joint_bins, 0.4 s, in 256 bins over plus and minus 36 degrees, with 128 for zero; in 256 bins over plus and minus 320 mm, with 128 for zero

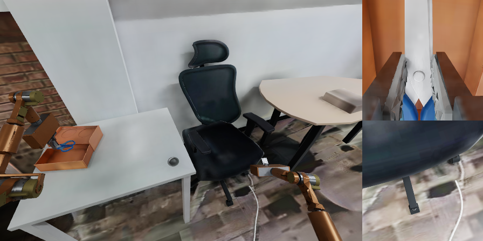R joints 116 -89 -69 -79 11 52 -8, 694 -418 -73, 67 1 -74, 3 -100 1, 84. L joints 30 68 -104 -65 -15 118 -93, 677 661 124, 0 0 -100, 99 13 0, 11. Base. Camera 163 -1 714, 77 3 -64, 2 -100 -2

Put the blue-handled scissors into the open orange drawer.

128 128 128 128 128 128 128 254 130 130 128 130 128 121 128 0 128 128 128
